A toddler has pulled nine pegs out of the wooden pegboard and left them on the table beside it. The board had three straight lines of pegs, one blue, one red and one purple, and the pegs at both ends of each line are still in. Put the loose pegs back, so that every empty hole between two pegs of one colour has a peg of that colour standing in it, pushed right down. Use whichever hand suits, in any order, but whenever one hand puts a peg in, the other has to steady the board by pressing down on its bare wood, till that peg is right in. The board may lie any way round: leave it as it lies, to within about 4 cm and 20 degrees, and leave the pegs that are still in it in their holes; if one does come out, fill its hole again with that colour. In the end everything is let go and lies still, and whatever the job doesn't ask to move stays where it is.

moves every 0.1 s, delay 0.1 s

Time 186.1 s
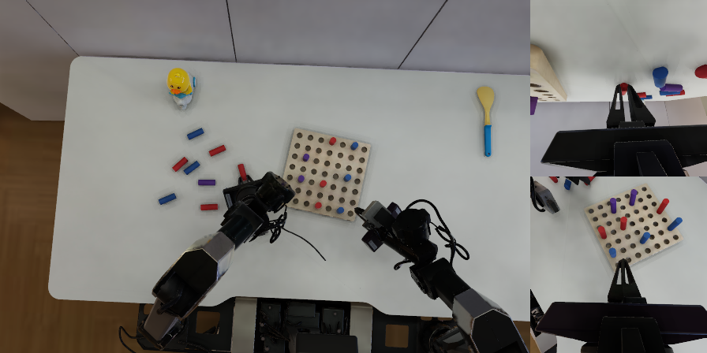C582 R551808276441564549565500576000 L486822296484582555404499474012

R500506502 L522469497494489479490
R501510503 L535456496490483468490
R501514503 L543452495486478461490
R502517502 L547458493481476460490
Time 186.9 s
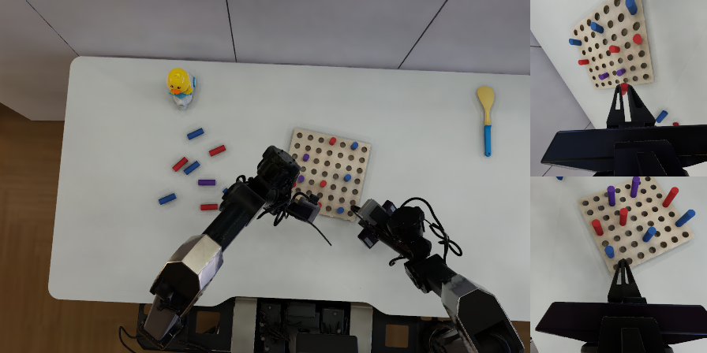C582 R550816278441563549564500577000 L514801290542588522455541420012

R503511500 L533507493473487479490
R502506500 L525512494477491485490
R502504501 L519518495481494489490
R503504500 L512518497487496493490
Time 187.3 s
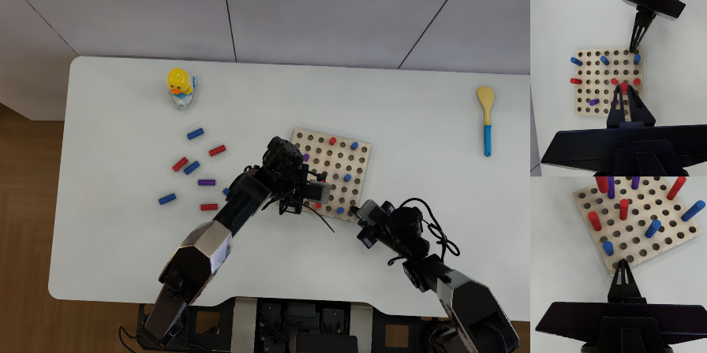C582 R550819278441564549564500577000 L528804286567574499484513402012

R503506498 L508517498492497496490
R504507497 L504509498495498497490
R504509497 L502503498498500498490
R504509497
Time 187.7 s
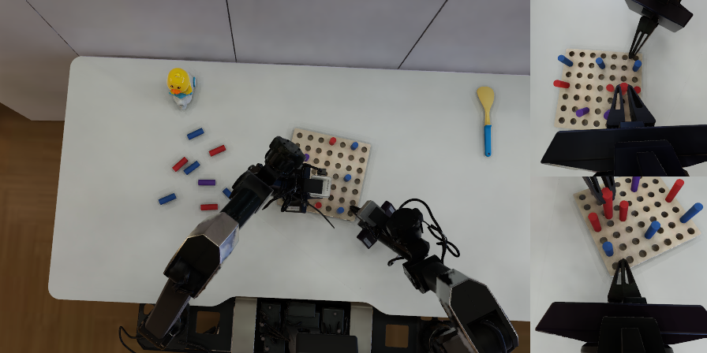C582 R550819278440562551564499577000 L531809285571570494488503401012

R504509497497501498500
R504509497497501498500
R504508497497501498500
R504508497497501498500
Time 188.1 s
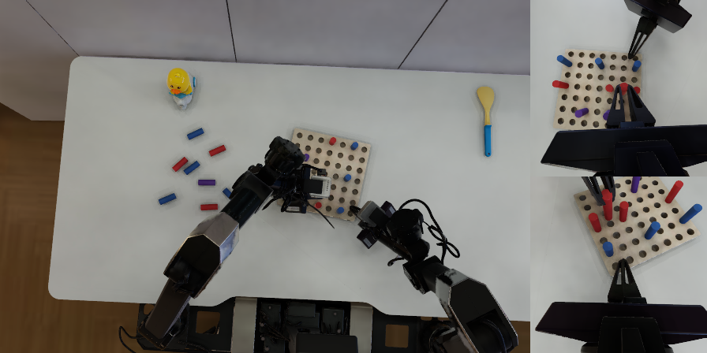C582 R550819278440561551564499577000 L531809285572569493488503401012

R504508497497501498500
R504508497497501499500
R504508497497501499500
R504508497497500498500
R503507497497500498500
R503507497497501498500
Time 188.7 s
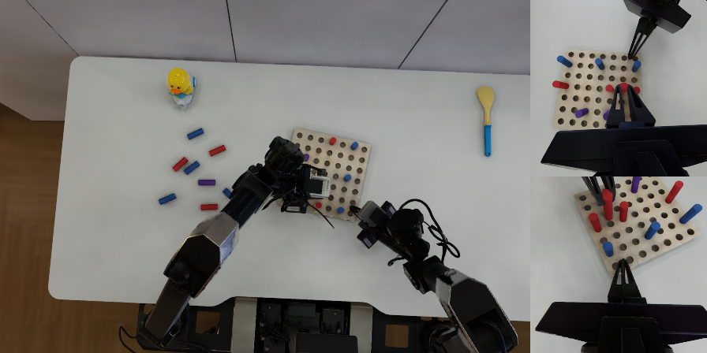C582 R550819278439561551564499577000 L531809285572569493488503401012

R504507497497501499500
R504507497498501498500
R503507497498501498500
R503507497497501498500
R503507497
R503507497
R503507497
R503507497 L501501500
R503507497 L501503500499500500490
R503507497 L500505499498500501490
R503508497 L500507498497500501490
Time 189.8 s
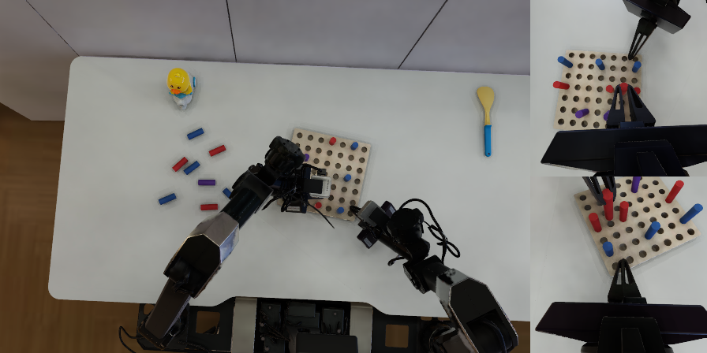C582 R550819278439561551563499577000 L531809285572569493488503401012

R503508497 L500508498
R503508497 L500508499498500501490
R503508497 L500508499
R503507497 L501507500498500501490
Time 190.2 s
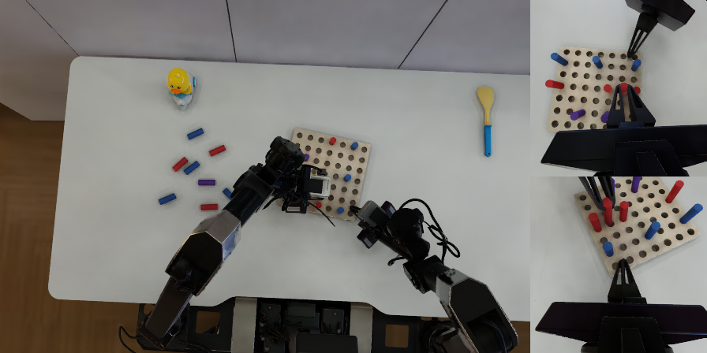C582 R550819278439561551563499577000 L531812285572569491488500401012

R503508497 L502507500
R503508497 L502507500498501500490
R503508497 L501509499498501498490
R503508497 L499509500498501496490
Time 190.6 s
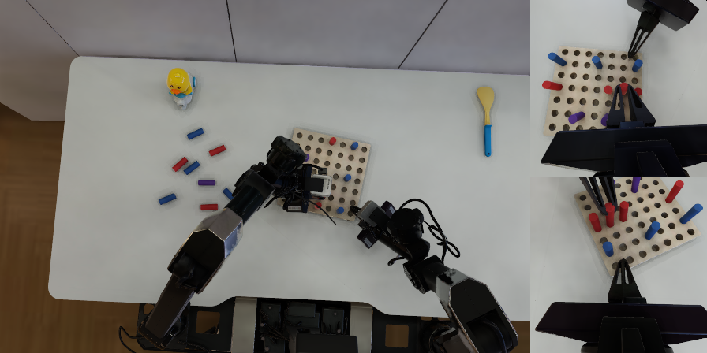C582 R550819278439561551563499577000 L532813285572568490487499401012

R503508497 L497507500500500493490
R503508497 L497505502501499491490
R503508497 L497504500501499495490
R503508497 L498502499
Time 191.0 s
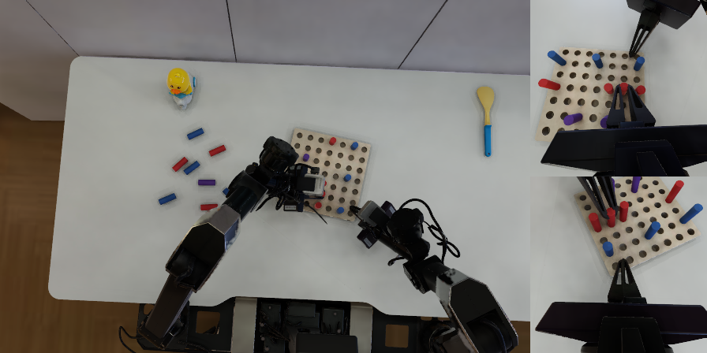C582 R550819278439561551563499577000 L532815285578561490487500401012

R503508497
R503508497
R503508497
R503508497
R503508497
R503508497
R503508497
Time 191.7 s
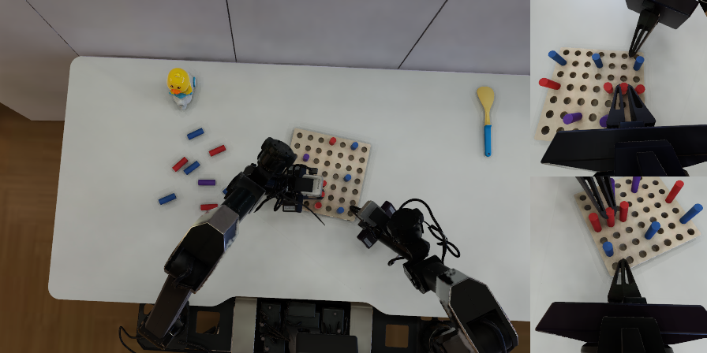C582 R550819278439561551563499577000 L531815285579560490487500401012

R503508497
R503508497
R503508497
R503508497
R503508497
R503508497
R503508497 L500500500499500500514
R503508497
R503508497 L500499500
R503508497 L501498500500501499494
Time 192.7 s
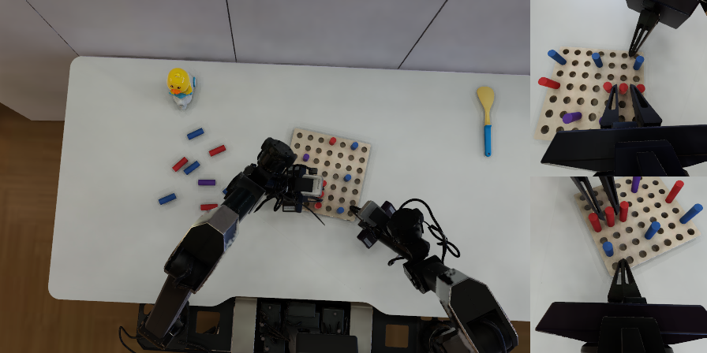C582 R550819278439561551563499577000 L531815285579560490488500401024

R503508497 L501496499501501499493
R503507497 L500494500
R503508497 L500488500502500498500
R503508497 L500484500503500497500
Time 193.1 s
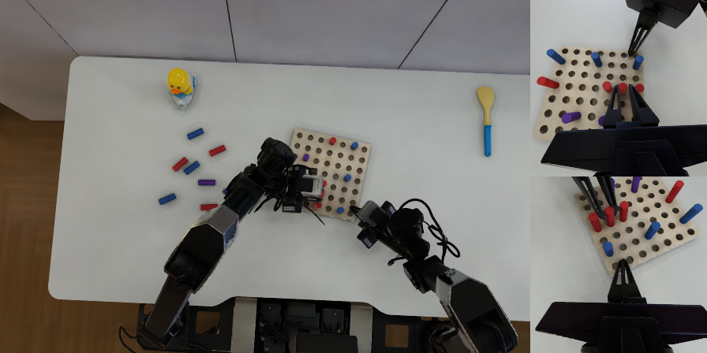C582 R550819278439561551563499577000 L531815285579561490488500401018

R503506498 L498482500504500498500
R502504499 L497483501503499499500
R502502500 L486487503501495505500
R501500500 L475490505499491511500
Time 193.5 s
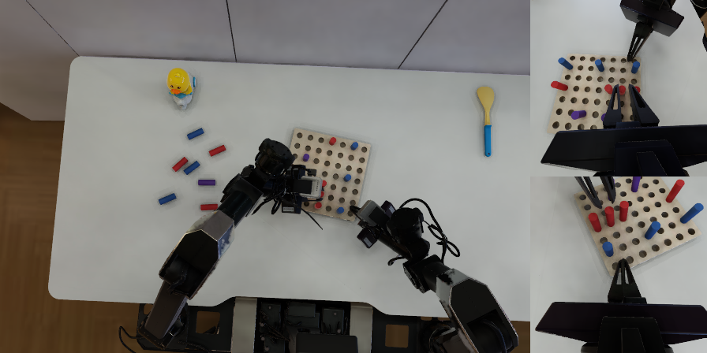C582 R550819278440562550563500577000 L530810285579561493489503401018

L459488507498487518514
L448487508497484523514
L439487507497483527508
L434489506496483529500
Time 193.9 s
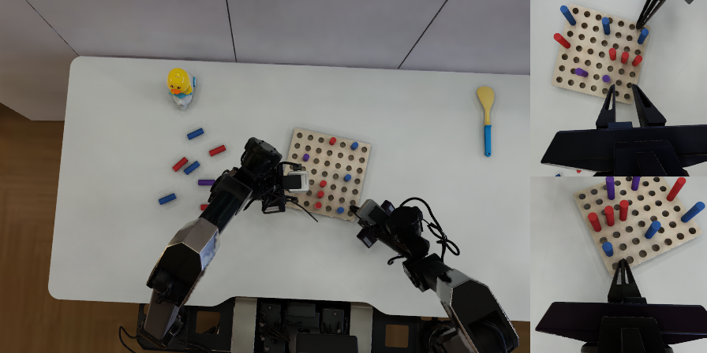C582 R550819278440563549564500577000 L512809287558582503508498400031

L433492503495484529500
L432495502495486529500
L432498500494488530500
L433501499492489530500
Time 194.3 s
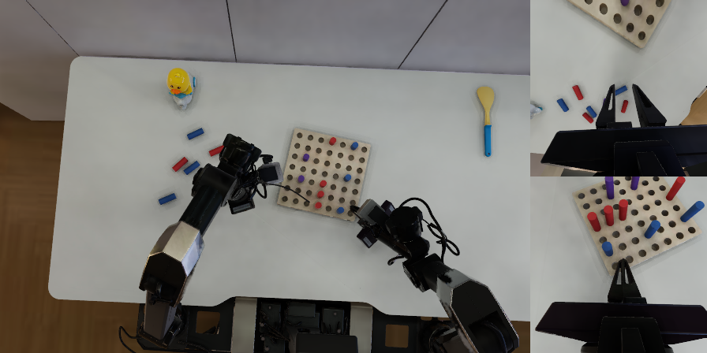C582 R550819278441564549564500577000 L484806287517598505529500404031

L438509498492492528500
L441514497492493526500
L448518495491495523500
L454520495491496520500
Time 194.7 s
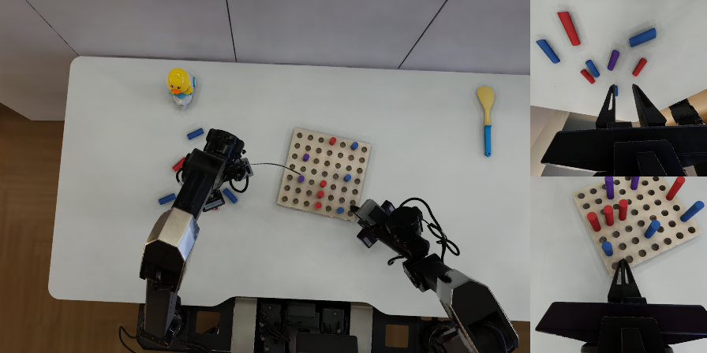C582 R550819278441564550564500577000 L460808286478597497538506408031

L465520496493498516500
L472518496494498512500
L483513497496499507500
L488509499498499505500
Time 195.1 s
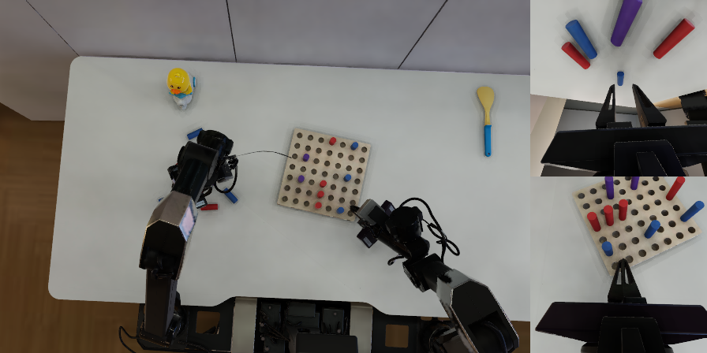C582 R550819278441564550564500577000 L446815284458590487540505408031

L494505500
L497503500
L499502500
L499501501
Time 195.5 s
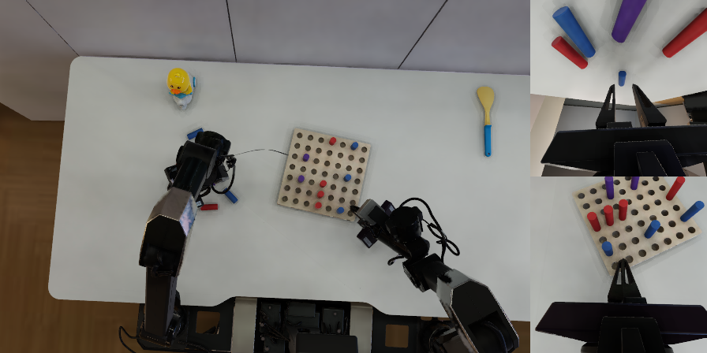C582 R550819278441564550564500577000 L444816284455588486540506408031

hold
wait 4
L500501500498500501500
L500503500
L499508501495500501500
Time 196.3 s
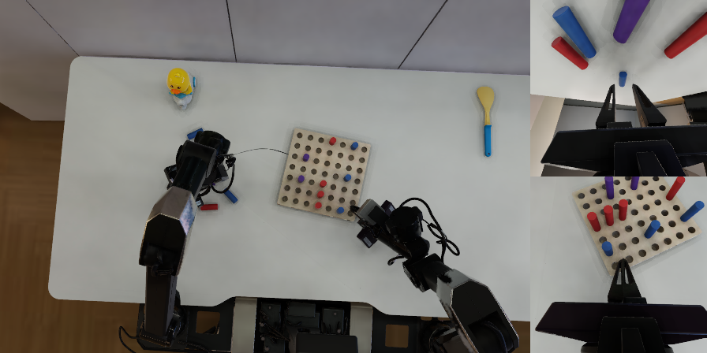C582 R550819278441564550564500577000 L444817284455588485540505409031

L499511501494500502500
L499514500494499502500
L499515499495500501500
L499510499
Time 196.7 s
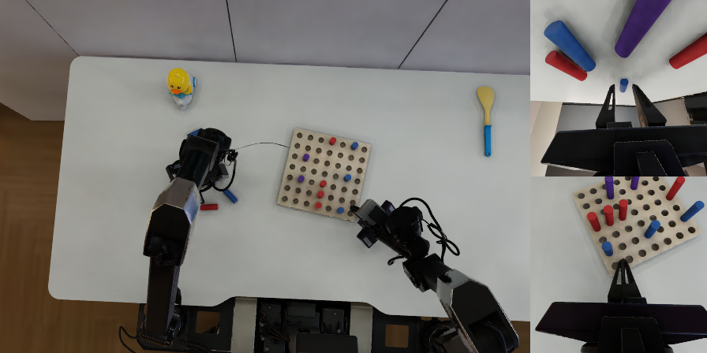C582 R550819278441564550564500577000 L443821285453586480540500408031

L500506500
L500502500500500500469
L500501499500500500469
L500500499500500500483
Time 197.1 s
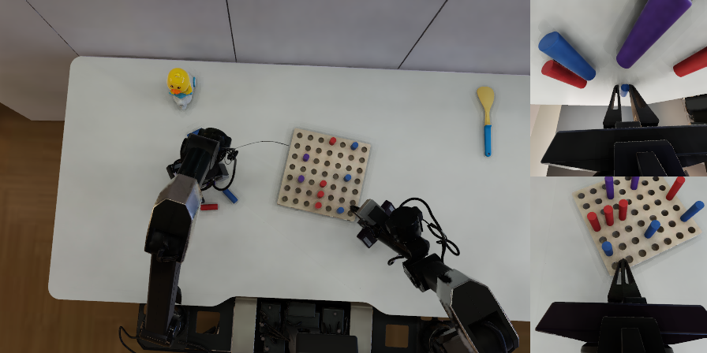C582 R550819278441564550564500577000 L443823285453586479540499409018

L500500499500500500489
L501500499500500500489
L501500500500500500489
L503497501501500500490
L506493502502499500490
L520481507509498498490
L534470512515498496490
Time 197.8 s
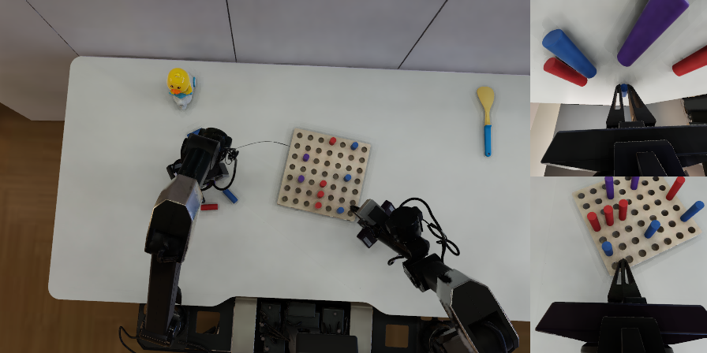C582 R550819278441564550564500577000 L443822285453586479541501409012

L555458519523497491490
L568451523529496488490
L578455524530496484490
L581462522529496482490
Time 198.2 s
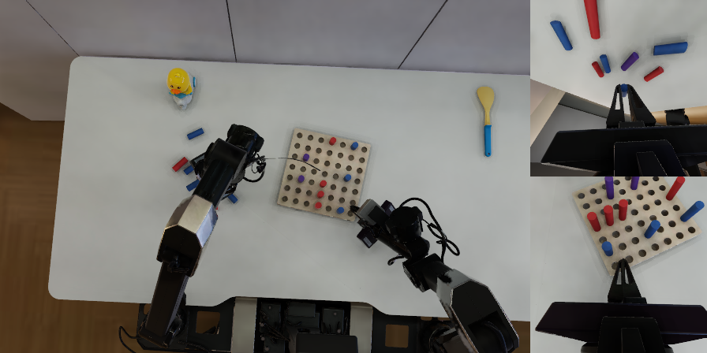C582 R550819278441564550564500577000 L461809292461592502549522416012

L582476521526496479490
L583490519524497477490
L583498516521497475490
L582500512518498474490
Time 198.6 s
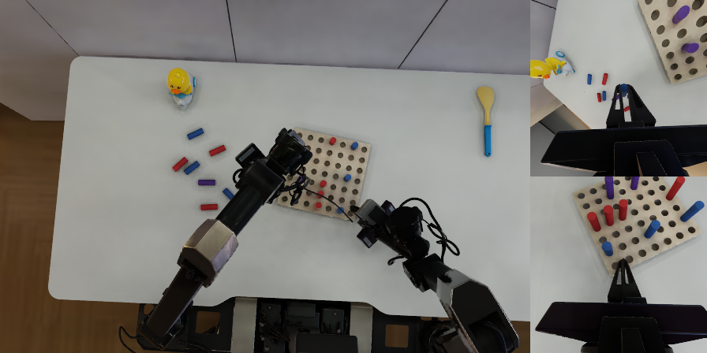C582 R550819278441564550564500577000 L497798303490591540567536435012

L579501509515498473490
L576502507513499472490
L568510504510500474490
L560517501507501477490
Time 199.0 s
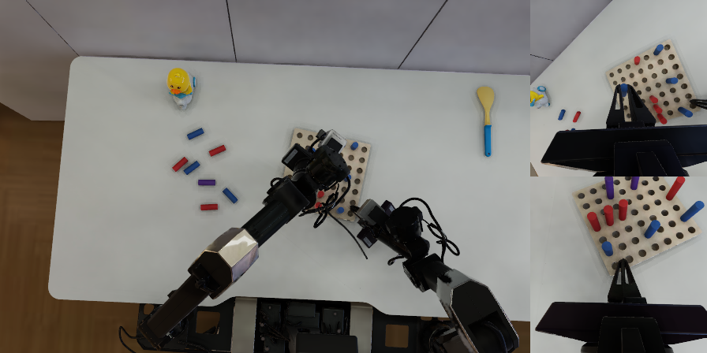C582 R550819278441564550564500577000 L528798308521577560581521445012

L546523499504502482490
L537527498502502486490
L524523498501501491490
L517518498500501494490
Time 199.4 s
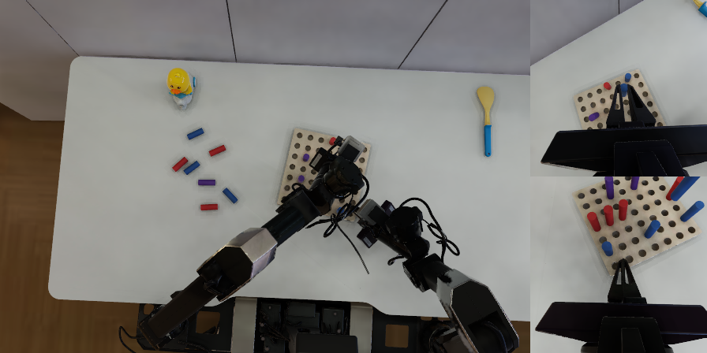C582 R550819278441564550564500577000 L544804309539566565583505445012

L510510498500501496490
L506505499
L503502498
L503500498
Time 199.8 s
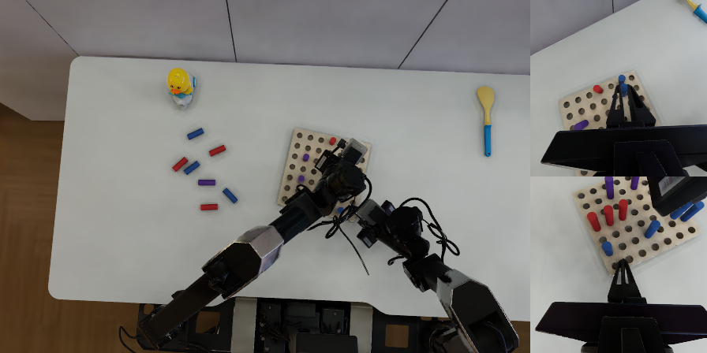C582 R550819278441564550564500577000 L549809309543563565583501444012

L502500498
L502500498
L502500499
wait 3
R501502499 L501502499
R501504499 L501502499
R502506498 L502503500499501500490
R502508497 L502504500
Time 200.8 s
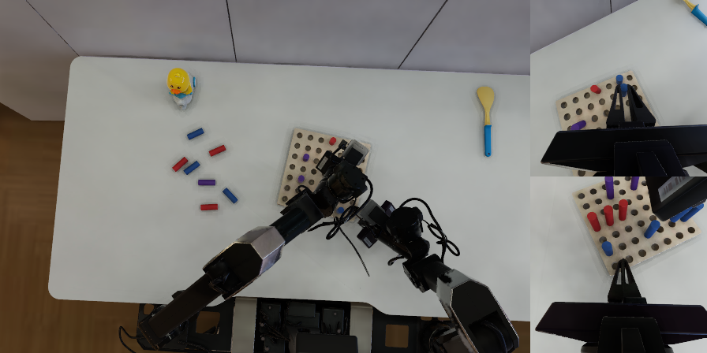C582 R550819278441563550564499577000 L550810309544563564583500443012

R502508497 L501507501
R502507497 L500507501
R502507497 L500506501499500501490
R502507497 L500506501
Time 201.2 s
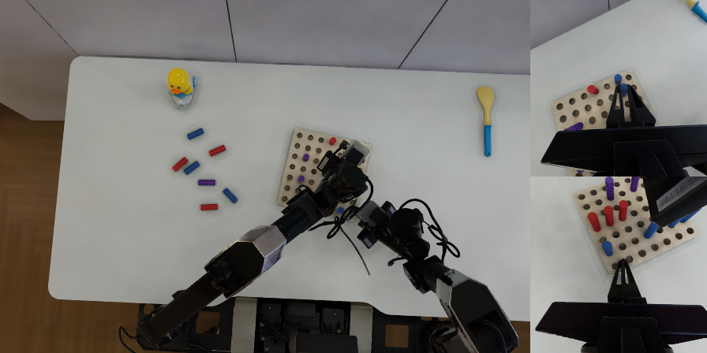C582 R550819278440562551564499577000 L550812309544563563582500443012

R502508497 L501507502
R502507497 L500508503
R502507497 L499509502502499499490
R502507497 L499508500504499498490
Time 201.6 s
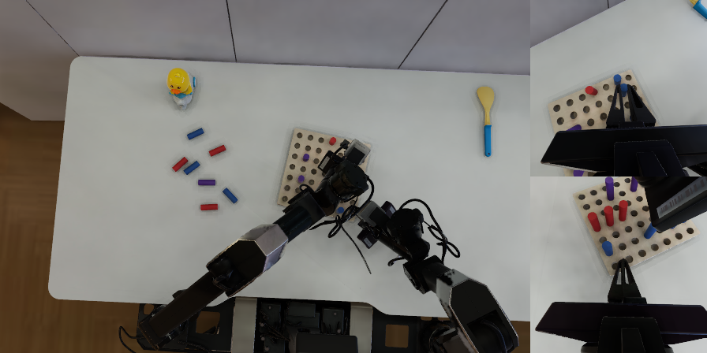C582 R550819278440562551564499577000 L551813309544563563582500443012

R502508497 L497505498507499497490
R502508497 L496503497509500496490
R502507497 L497502498506500497490
R502507497 L497502498
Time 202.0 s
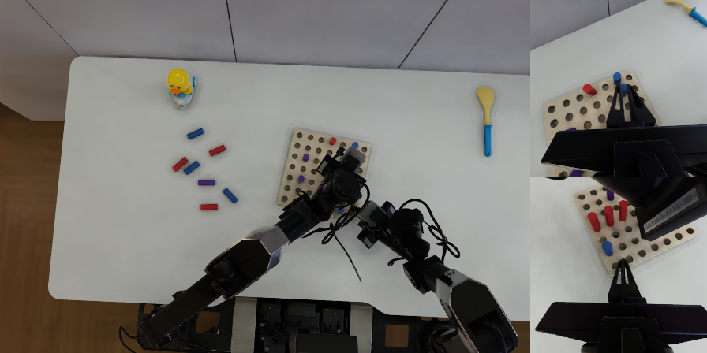C582 R550819278440562551564499577000 L551815309548555569582500443012

R502508497 L498501499
R502508497
R502507497
R502507497
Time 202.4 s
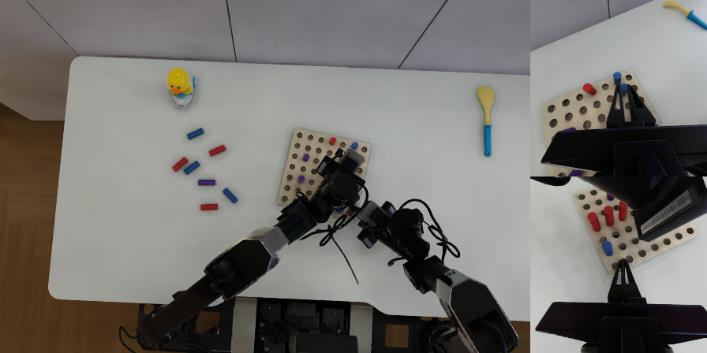C582 R550819278440562551564499577000 L551815309548553569582500443012

R502507497
R502507497
R502507497
R502508497
R502508497
R502507497
R502507497
R502507497
R502507497
R502507497 L500500500500500500514
R502507497
R502507497 L500499500
R502508497 L501497501500500499494
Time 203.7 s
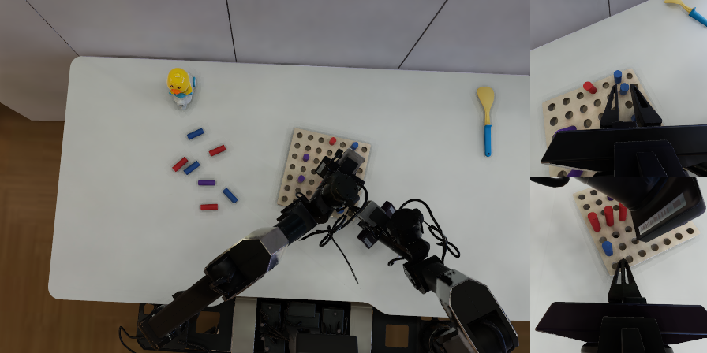C582 R550819278440562551564499577000 L550815308547554569582500443024

R502507497 L501494501501500499493
R502507497 L501492501
R502507497 L500488500501500498500
R502507497 L500483500502500497500
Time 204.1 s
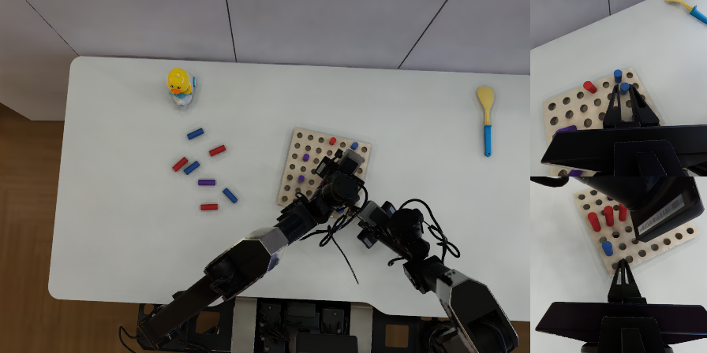C582 R550819278440562551564499577000 L550815308547554569582501443018

R501505498 L498480500503501498500
R501503499 L496480500503501501500
R500502500 L485481496503504512500
R500500500 L475482493504506521500
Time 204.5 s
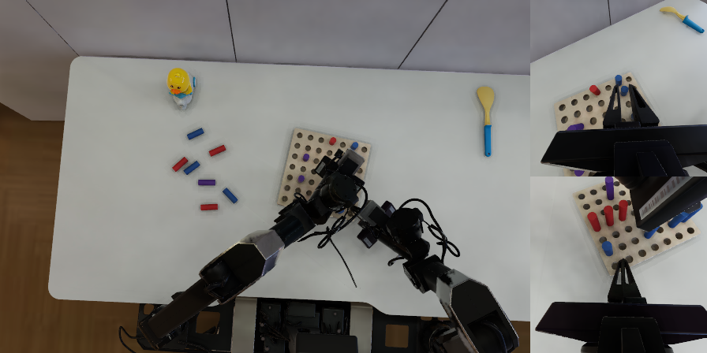C582 R550819278441563550564499577000 L548810307547554570581505441018

L460477489505511532513
L449475487505515541513
L441479485503519544508
L440483482501521545500
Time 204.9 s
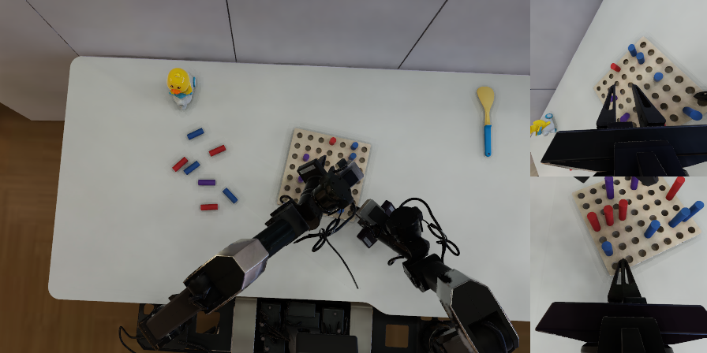C582 R550819278441564550564500577000 L532805302527571565553546429030

L437491481497523545500
L439495480494525544500
L439504480491525541500
L443510480489525538500
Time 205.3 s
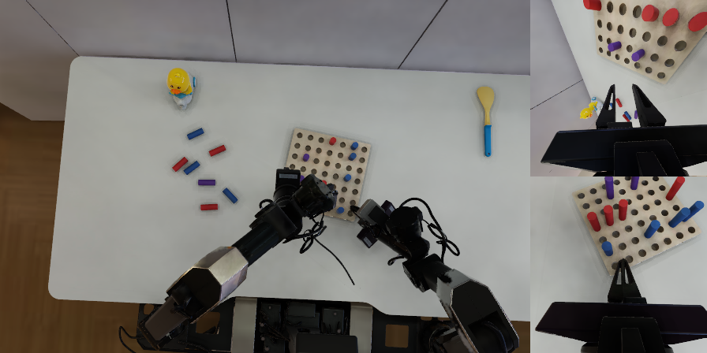C582 R550819278441564550564500577000 L507803294498583556487556418031

L448519481487523533500
L454524482487520529500
L463523486489516522500
L470522488490512517500
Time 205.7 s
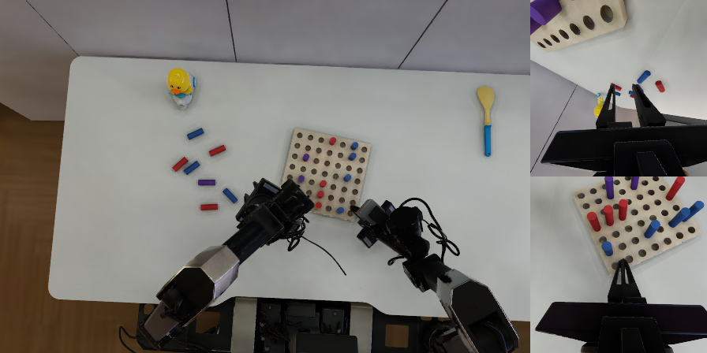C582 R550819278441564550564500577000 L490809288478586547443528423031

L480515493494508511500
L487511496496505507500
L494506498498502503500
L497502500
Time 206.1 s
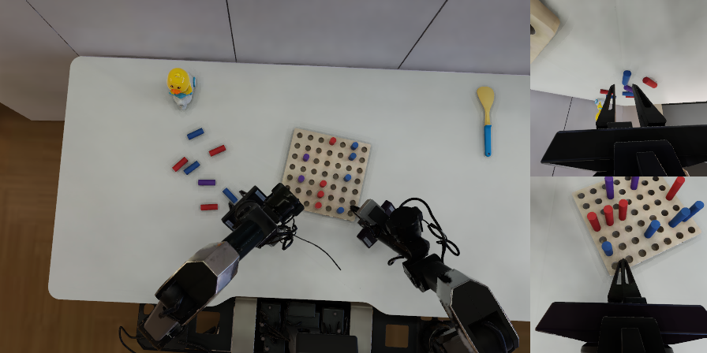C582 R550819278441564550564500577000 L481816283468586541429507430031

hold
hold
hold
hold
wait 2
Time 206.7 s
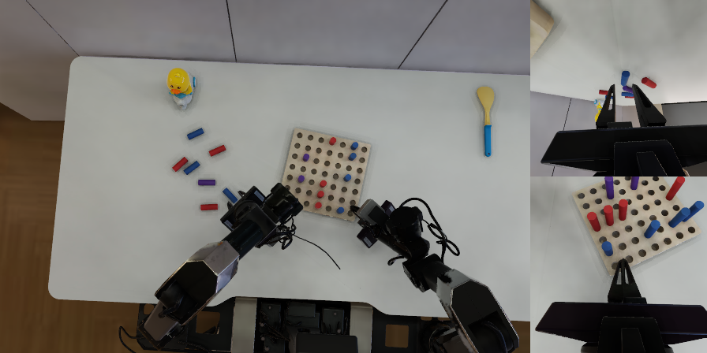C582 R550819278441564550564500577000 L481817284468586540429506430031

hold
L500502500499501501500
L499503500
L499507499497501503500
L498512499496501504500
L499515499496501504500
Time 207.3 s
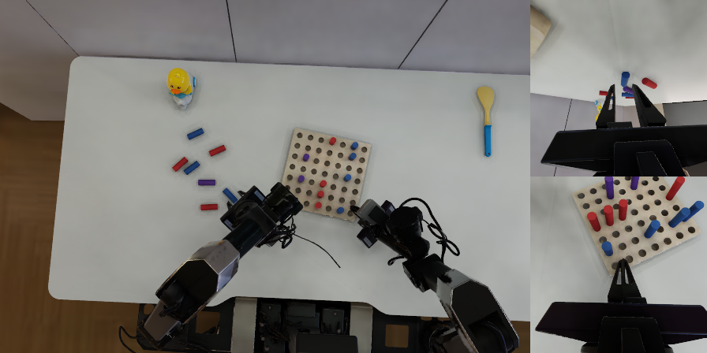C582 R550819278441564550564500577000 L480818284467586539428504431031

L499515499497500503500
L499511499
L500508499
L500504500500500500470
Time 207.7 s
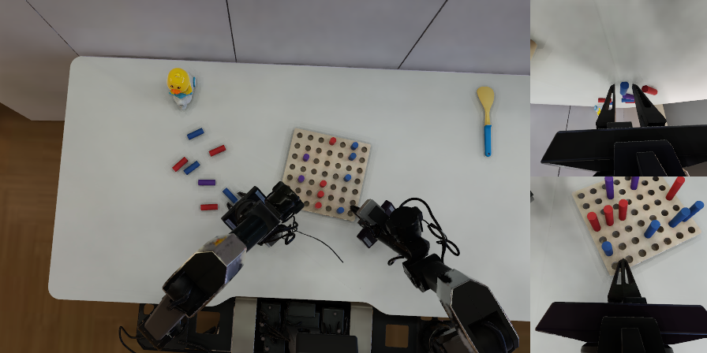C582 R550819278441564550564500577000 L480822283464586537428499431031

L500502500500500500470
L500501500500500500483
L500500499500500500489
L500500499500500500489
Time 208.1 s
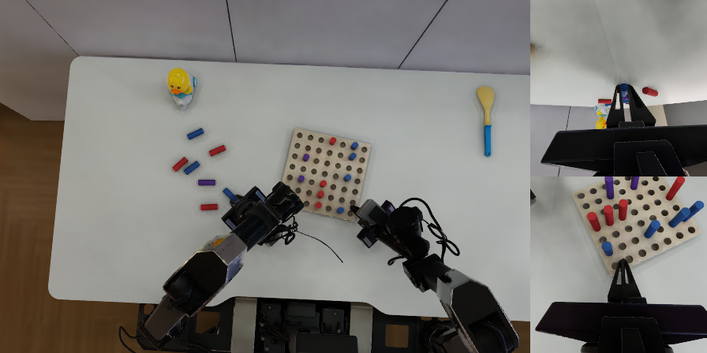C582 R550819278441564550564500577000 L480823284464586537428500431012

L500500499499500500489
L502498500500499499490
L505494501500498497490
L518482504501493488490
L531472508501488479490
L548460515501482469490
L560452518500478461490
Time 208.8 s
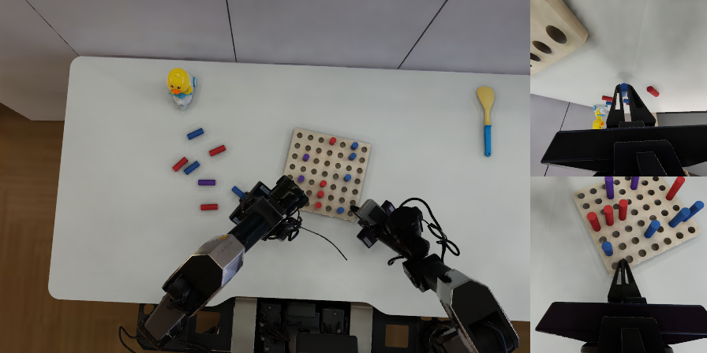C582 R550819278441564550564500577000 L488816285477592533439513422012

L568455521498478458490
L569462521495479458490
L567478520491481460490
L565489520488484462490
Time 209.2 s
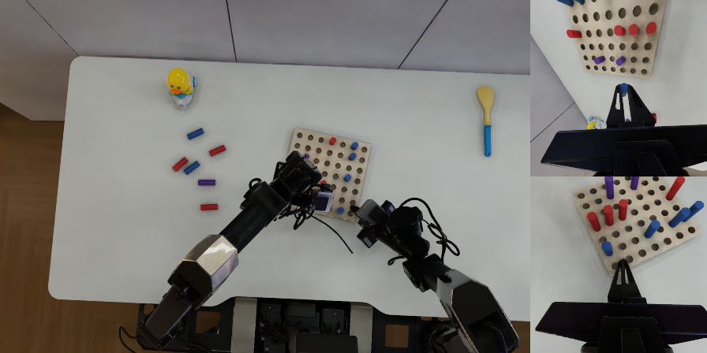C582 R550819278441564550564500577000 L515800292524593528482533407012

L559499518487488466490
L554503516487492470490
L543505512488495476490
L536508509489497480490
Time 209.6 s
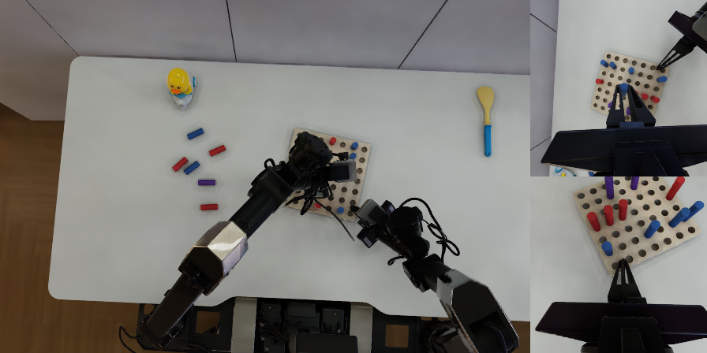C582 R550819278441564550564500577000 L536797298559578521510519402012

L526516506491498486490
L518521504493499491490
L510524502495500495490
L506524501497500497490
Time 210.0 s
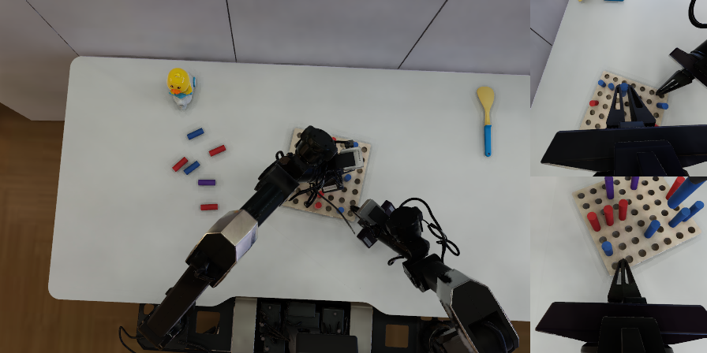C582 R550819278441564550564500577000 L548802301575565515516504401012

L502520500
L501516499
L501508500
L501503499
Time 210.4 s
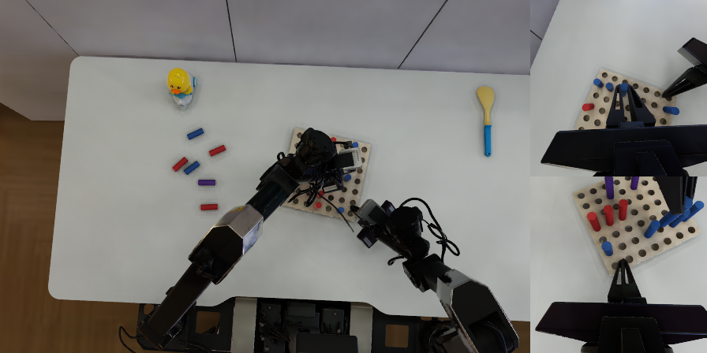C582 R550819278441564550564500577000 L549809301576564514516502401012

hold
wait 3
R501502499 L500501500
R501504498 L500502501
R502506498 L500504501
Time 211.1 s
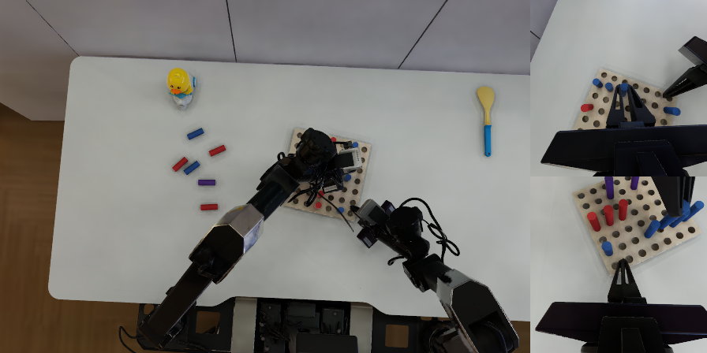C582 R550819278441563550564500577000 L549810301576564514516502401012

R502508497 L499506502
R502508497 L499507502500499502490
R502507497 L499508502
R502507497 L500507500499500501490
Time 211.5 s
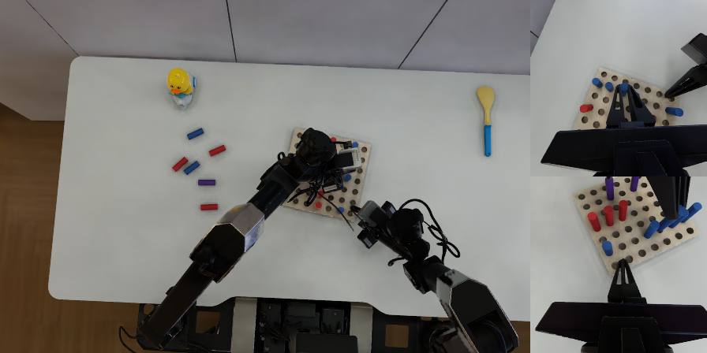C582 R550819278440562551564499577000 L550811301576564513516502401012

R502507497 L500508500
R502508497 L501507500
R502507497 L502507501499501500490
R502507497 L501508500499501497490
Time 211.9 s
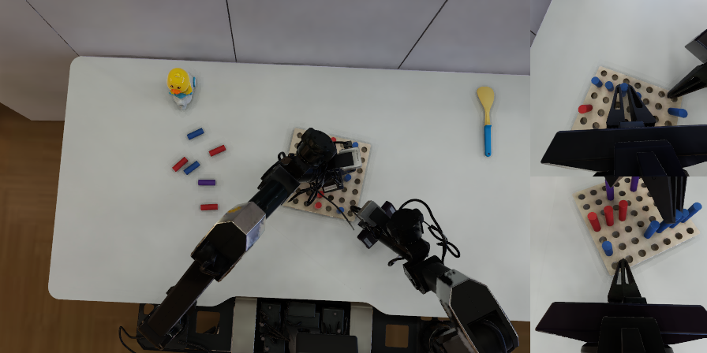C582 R550819278440562551564499577000 L550813302576564513516501401012

R502507497 L499510500500500495490
R502507497 L496508499500500492490
R502508497 L495504498501500490490
R502508497 L496502498501500494490
